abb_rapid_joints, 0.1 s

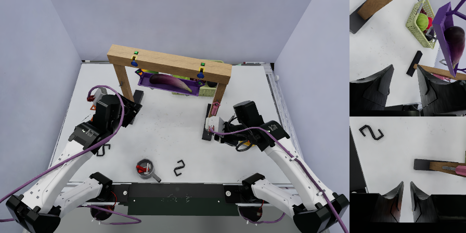R joints 27 55 56 -58 -25 -51, 179 -163 181, 26 60 -76, 97 -15 21, 15. L joints -30 52 55 -34 -15 -67, 269 168 248, 84 -18 -51, 31 -61 73, 47. Camera -172 21 944, 51 -1 -86, 0 -100 1
T_ROB_R: MoveAbsJ [26.6,54.8,55.9,-57.7,-25.3,-51.3], vmax, fine, tool0;
T_ROB_R: g_MoveTo 14.5;
T_ROB_L: MoveAbsJ [-30.0,52.0,54.5,-34.4,-15.0,-67.4], vmax, fine, tool0;
T_ROB_L: g_MoveTo 47.2;

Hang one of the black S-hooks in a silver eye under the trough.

T_ROB_R: MoveAbsJ [29.7,56.9,49.5,-50.7,-34.7,-54.2], vmax, fine, tool0;
T_ROB_R: g_MoveTo 13.7;
T_ROB_L: MoveAbsJ [-25.6,47.8,48.2,-37.3,-9.8,-55.4], vmax, fine, tool0;
T_ROB_L: g_MoveTo 45.8;
